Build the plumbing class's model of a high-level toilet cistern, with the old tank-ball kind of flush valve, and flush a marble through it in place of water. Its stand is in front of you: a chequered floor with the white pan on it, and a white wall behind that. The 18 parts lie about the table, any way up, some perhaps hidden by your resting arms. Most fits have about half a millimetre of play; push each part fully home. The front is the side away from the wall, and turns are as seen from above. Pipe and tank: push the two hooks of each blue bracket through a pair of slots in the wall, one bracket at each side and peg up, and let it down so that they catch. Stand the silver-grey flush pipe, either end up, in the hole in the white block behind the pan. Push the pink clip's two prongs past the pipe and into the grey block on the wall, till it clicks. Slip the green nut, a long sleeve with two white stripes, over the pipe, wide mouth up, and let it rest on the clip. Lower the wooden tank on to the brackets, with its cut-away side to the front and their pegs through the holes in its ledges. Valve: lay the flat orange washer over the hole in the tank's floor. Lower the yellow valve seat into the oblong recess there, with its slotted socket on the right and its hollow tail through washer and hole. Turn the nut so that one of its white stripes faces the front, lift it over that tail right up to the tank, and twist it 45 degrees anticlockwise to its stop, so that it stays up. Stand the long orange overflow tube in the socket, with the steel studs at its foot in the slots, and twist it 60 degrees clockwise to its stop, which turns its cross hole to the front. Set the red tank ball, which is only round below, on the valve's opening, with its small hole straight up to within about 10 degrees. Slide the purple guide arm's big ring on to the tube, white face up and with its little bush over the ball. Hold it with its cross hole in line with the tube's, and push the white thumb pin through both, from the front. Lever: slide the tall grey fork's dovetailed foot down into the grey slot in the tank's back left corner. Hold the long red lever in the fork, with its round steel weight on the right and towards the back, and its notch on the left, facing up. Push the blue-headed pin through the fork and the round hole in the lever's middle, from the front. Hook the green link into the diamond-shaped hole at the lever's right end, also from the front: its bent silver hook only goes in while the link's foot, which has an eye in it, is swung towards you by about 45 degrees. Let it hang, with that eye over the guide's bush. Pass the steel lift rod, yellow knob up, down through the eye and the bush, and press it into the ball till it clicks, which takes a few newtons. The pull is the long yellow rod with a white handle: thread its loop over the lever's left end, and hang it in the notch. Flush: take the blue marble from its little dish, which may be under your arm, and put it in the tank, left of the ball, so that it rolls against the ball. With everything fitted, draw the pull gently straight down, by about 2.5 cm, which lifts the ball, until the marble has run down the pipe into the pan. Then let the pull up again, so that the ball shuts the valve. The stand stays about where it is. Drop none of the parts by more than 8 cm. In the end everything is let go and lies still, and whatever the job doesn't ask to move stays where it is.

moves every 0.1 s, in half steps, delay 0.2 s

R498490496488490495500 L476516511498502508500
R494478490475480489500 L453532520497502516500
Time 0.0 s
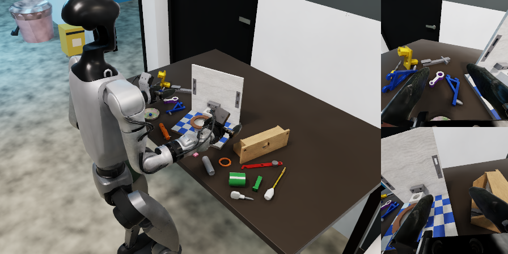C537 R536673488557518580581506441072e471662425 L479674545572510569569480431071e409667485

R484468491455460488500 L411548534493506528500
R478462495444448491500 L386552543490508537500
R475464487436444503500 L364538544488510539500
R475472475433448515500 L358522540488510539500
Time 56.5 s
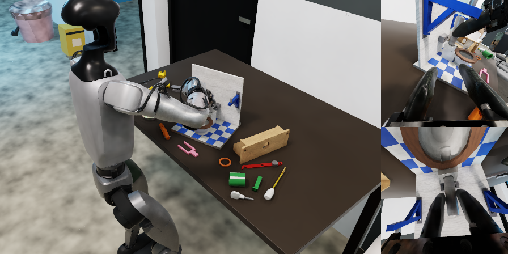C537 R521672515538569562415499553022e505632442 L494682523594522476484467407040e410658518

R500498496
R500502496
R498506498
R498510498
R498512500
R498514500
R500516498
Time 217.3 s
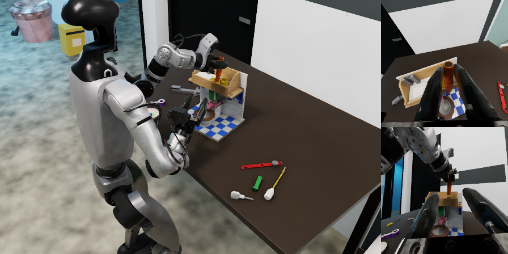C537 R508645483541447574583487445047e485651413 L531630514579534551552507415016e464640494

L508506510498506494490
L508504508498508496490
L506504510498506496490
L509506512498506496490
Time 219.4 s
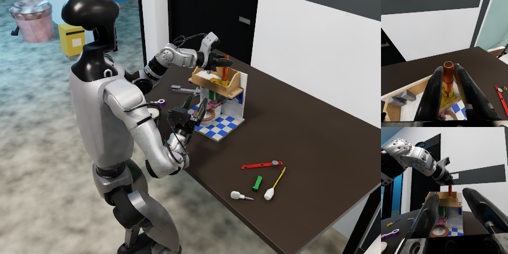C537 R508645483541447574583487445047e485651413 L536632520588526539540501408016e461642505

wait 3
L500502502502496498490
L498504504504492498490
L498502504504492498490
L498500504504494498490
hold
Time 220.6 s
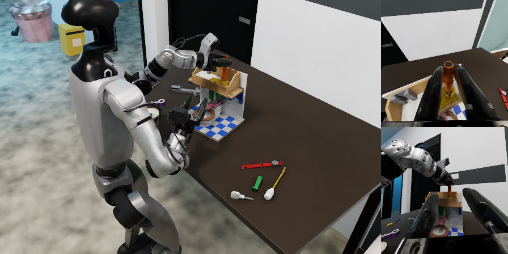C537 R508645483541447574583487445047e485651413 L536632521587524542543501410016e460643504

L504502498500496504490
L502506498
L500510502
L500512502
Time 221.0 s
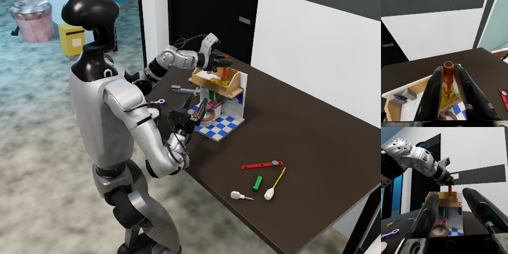C537 R508645483541447574583487445047e485651413 L536632521587525543544502410016e461643504

L500516500
L500516500
L500516502
L500520502
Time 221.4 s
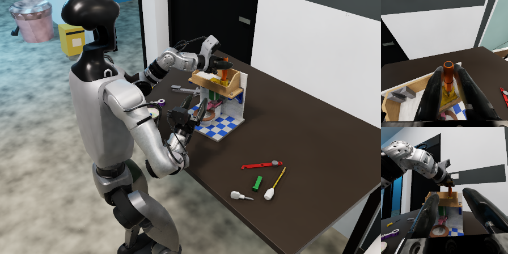C537 R508645483541447574583487445047e485651413 L536634521586525544545502411016e460644503

L500524502
L500530502
L500500500500500500490
hold
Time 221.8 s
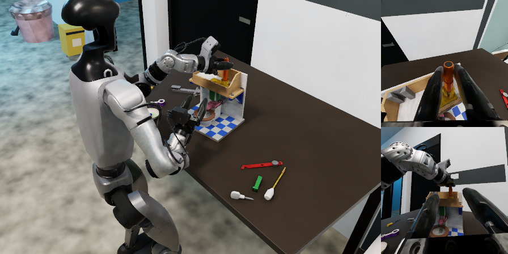C537 R508645483541447574583487445047e485651413 L537634520587522544545501411016e460645503

L498504502
L500504502
L500502504
L500502502500500500490
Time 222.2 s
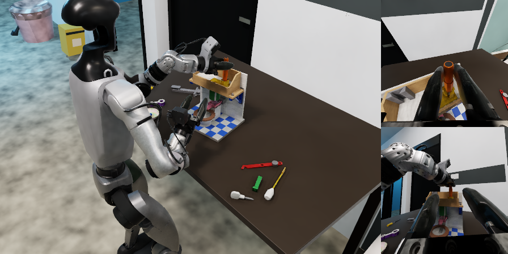C537 R508645483541447574583487445047e485651413 L537634520587522544545501410016e460645503

L500500500
L500504498
L500510500
L500514500
L500518500
L500524500
L500528500
L500532500
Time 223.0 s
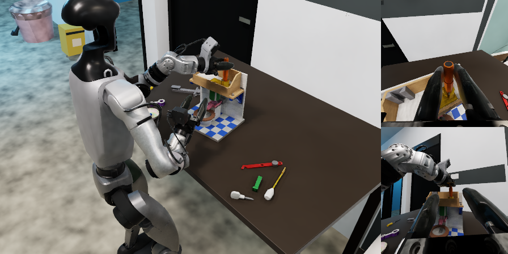C537 R508645483541447574583487445047e485651413 L537634520588520544545500411016e459646503

L500536500498502508490
L500536500498502508490
L500500500500500500490
hold
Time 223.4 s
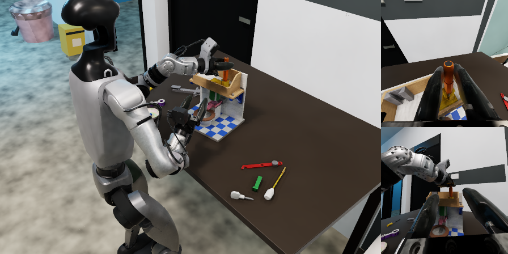C537 R508645483541447574583487445047e485651413 L537634520588517544545499411016e459647503

L500504500
hold
L500504500
L500502500
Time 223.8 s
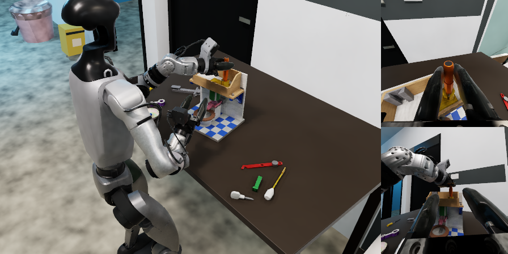C537 R508645483541447574583487445047e485651413 L537634520588517544545499411016e459647503

L500500500500502500490
L500506498
L500510500
L500514500
L500520500
L500524500
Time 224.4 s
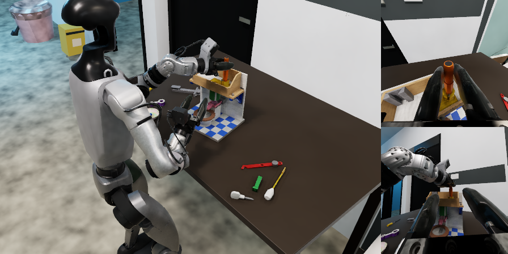C537 R508645483541447574583487445047e485651413 L537634520588516544545499411016e458647503

L500528500
L500534500
L500538500498500506490
L500538500498500508490
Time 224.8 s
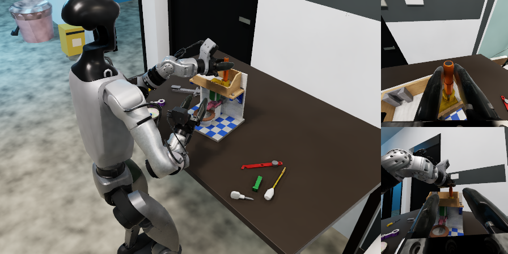C537 R508645483541447574583487445047e485651413 L537634520589513544545498411016e458648503

L500500500500500500490
L500500500
L500506500
L500506500
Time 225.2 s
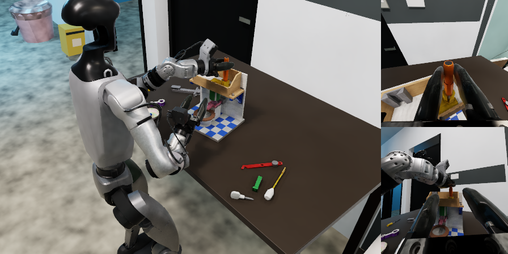C537 R508645483541447574583487445047e485651413 L537633521589511545545498411016e457648503

L500506500
L500504500502504504490
L502504498504508508490
L502504496502508508490
L502502496
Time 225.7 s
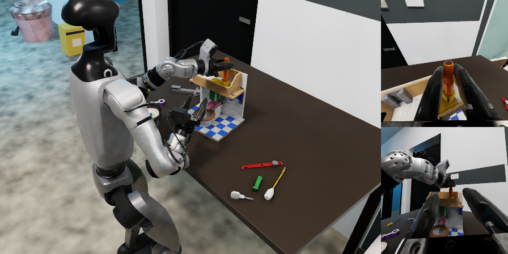C537 R508645483541447574583487445047e485651413 L537634520589512544544499410016e457648503

hold
hold
hold
hold
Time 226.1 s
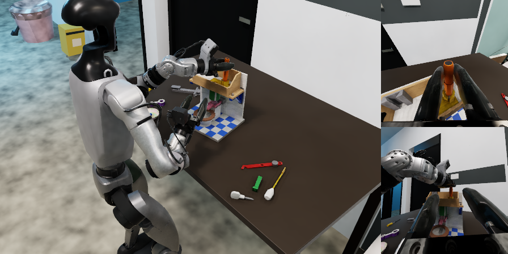C537 R508645483541447574583487445047e485651413 L538634520590513542542501409016e458648504

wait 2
L500508502500498500490
L498512502502496500490
L498512502
L498520500
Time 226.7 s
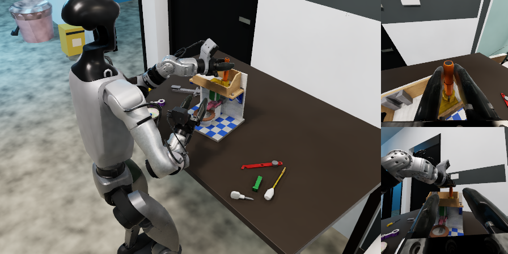C537 R508645483541447574583487445047e485651413 L538634520590513542542501409016e458648504

L498526502502496504490
L498526502
L500530502500498506490
L500536502498498508490
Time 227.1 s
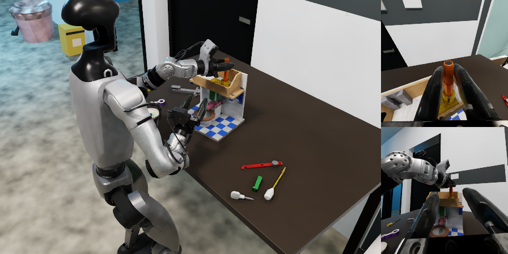C537 R508645483541447574583487445047e485651413 L537634520590510543543501410016e457648504

L500536502498498508490
L498532500498500508490
L498530500500500508490
L498530500498500510490
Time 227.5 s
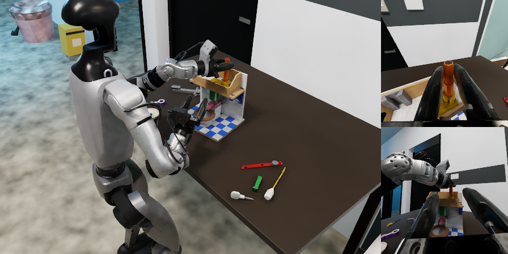C537 R508645483541447574583487445047e485651413 L538634520589509544544500410016e457649504

L498532500498500510490
L498532500498500510490
L498532500498500510490
L498532500498500510490
L498528500500500508490
L498524500500500506490
L498530500500500506490
L498536502500500508490
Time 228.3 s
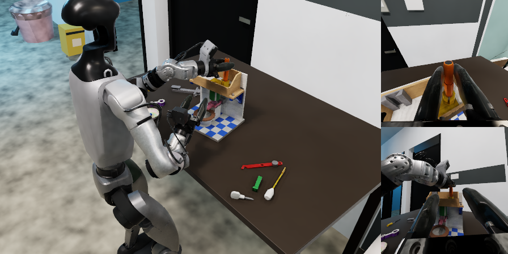C537 R508645483541447574583487445047e485651413 L538634520589508544544500410016e457649504

L498540500500500508490
L498544500498500510490
L498546502498500510490
L498550502499500512490
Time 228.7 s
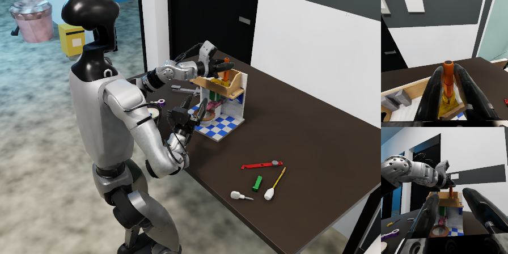C537 R508645483541447574583487445047e485651413 L537634520590506544544499410016e456650504

L496534500500500506490
L498536500500500506490
L498536500500500508490
L498534500498500510490
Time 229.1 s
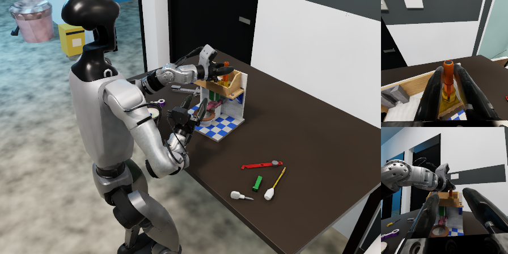C537 R508645483541447574583487445047e485651413 L537637520590507544544500410016e455651503

L498532500498500510490
L498532500498500510490
L498534502498500510490
L498532500498500510490
L498532500498500510490
L498534500498500510490
L500534498501516514490
L500534494501530516490
L500534490499540516490
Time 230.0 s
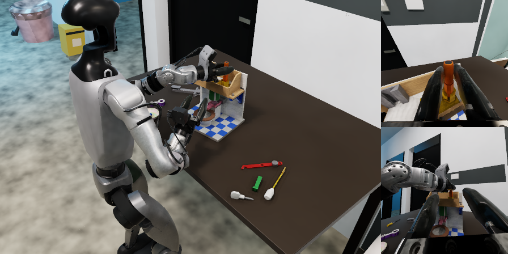C537 R508645483541447574583487445047e485651413 L537637520590506543543500410016e454651504

L500534490497542514490
L498534492497544512490
L498534492497544512490
L498532492497542512490
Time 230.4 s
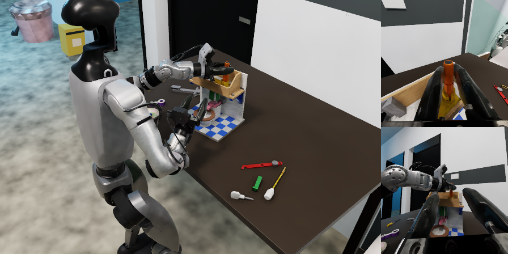C537 R508645483541447574583487445047e485651413 L538637519597507524524503403016e452651510

L498534494495542512490
L496534494494542510490
L496534494494542510490
L496532496494542510490
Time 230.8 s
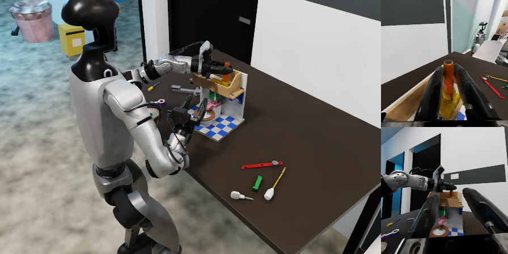C537 R508645483541447574583487445047e485651413 L538637517599508494494503400016e450647517

L496532496496542510490
L494532498496542510490
L492532498496540510490
L492532498496540510490
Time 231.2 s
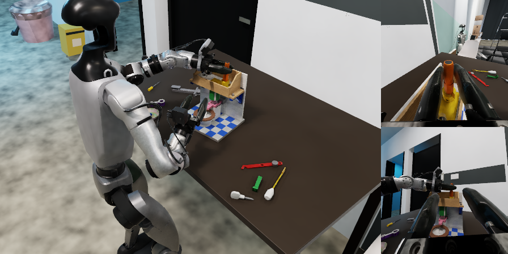C537 R508645483541447574583487445047e485651413 L538637516594509467467502406016e452641520

L488532497496536510490
L488534501498522510490
L488536503500508510490e521470483
L492534498500504508490e510490490
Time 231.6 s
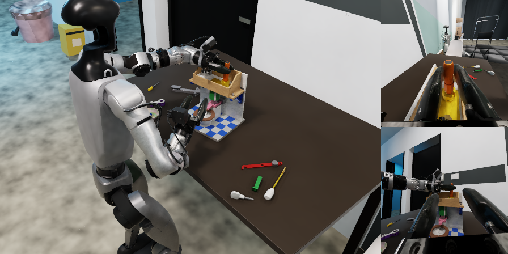C537 R508645483541447574583487445047e485651413 L537637515584509447446501416016e458631519

L492532498498502510490e506496492
L494532500498502510490
L494532500498500510490
L494532500498500510490
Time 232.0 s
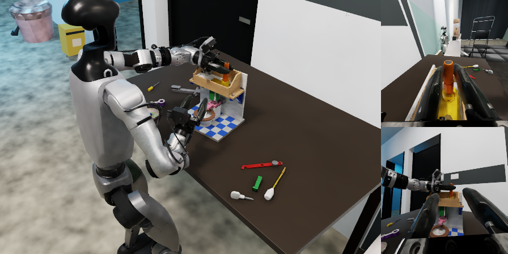C537 R508645483541447574583487445047e485651413 L537637515583509445444502417016e460628518

L494530498498502510490
L494530500499500512490
R497494524492498490488 L494532500499500512530
R494490550481494479488 L494530500498500510530
